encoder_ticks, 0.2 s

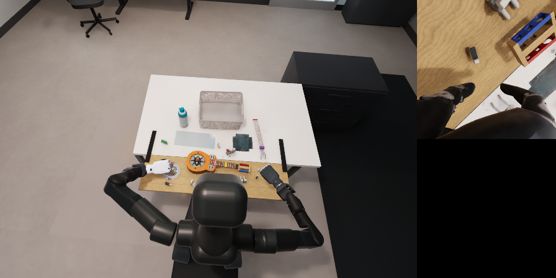R joints -11 -60 17 -14 -57 -16 4, 409 -285 94, 38 17 -91, 59 71 38, 29, tips -17 93 167, -16 146 178, -33 104 137, -39 104 115, -53 104 115. L joints -66 66 -115 18 56 -2 66, 403 306 59, 24 -19 -95, -4 -98 19, 39, tips 42 104 149, 42 168 146, 50 116 106, 63 116 91, 86 113 82. Camera -88 29 1286, 52 3 -86, 8 -100 2
1926,1370,2238,1885,1399,1861,2090,29,-17,93,167,-16,146,178,-33,104,137,-39,104,115,-53,104,115,1298,2798,735,2258,2688,2029,2800,39,42,104,149,42,168,146,50,116,106,63,116,91,86,113,82

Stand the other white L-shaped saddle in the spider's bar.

1864,1352,2298,1893,1361,1813,2132,33,-16,94,167,-16,146,178,-33,104,137,-39,104,115,-53,104,115,1328,2803,800,2261,2722,2005,2787,44,42,105,149,42,167,146,50,116,106,63,116,91,86,113,82
